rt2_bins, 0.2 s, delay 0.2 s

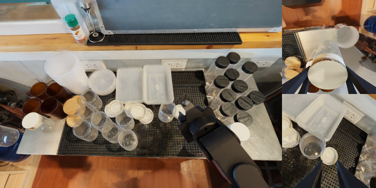R 575 -289 133, 69 18 -70, 49 -83 26, 25. L 484 313 182, 0 1 -100, 9 100 1, 59. Camera 416 -168 576, 45 5 -89, 3 -100 -4

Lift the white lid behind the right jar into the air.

0 137 114 126 134 141 127 188 128 127 114 128 128 129 138
